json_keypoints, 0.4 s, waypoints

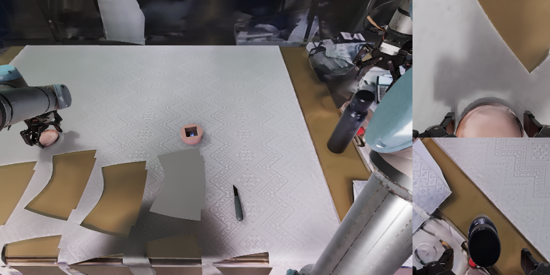R 629 -501 293, 0 0 -100, 70 72 0, 87. L 650 626 7, 0 0 -100, -92 39 1, 88. Camera 3 -4 760, 66 1 -75, 1 -100 0
{"right": {"points": [629.1, -500.9, 413.2, 591.6, -539.5, 293.2, 666.5, -462.5, 293.1]}, "left": {"points": [650.3, 625.2, 127.5, 600.2, 646.7, 7.8, 699.3, 604.6, 7.2]}}

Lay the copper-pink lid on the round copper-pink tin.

{"right": {"points": [629.0, -501.0, 413.0, 591.6, -539.5, 293.0, 666.4, -462.6, 292.9]}, "left": {"points": [651.6, 630.2, 126.6, 620.3, 643.9, 6.7, 682.5, 617.4, 6.5]}}
